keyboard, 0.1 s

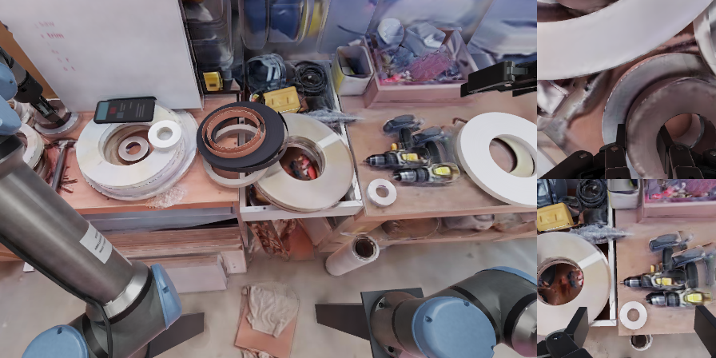R 388 351 330, -3 89 46, 100 1 5, 87. L -641 720 524, 0 100 0, -70 0 72, 27. Camera 762, 3 91 41, 100 -3 0

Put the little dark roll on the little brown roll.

L> r7 s1 x27
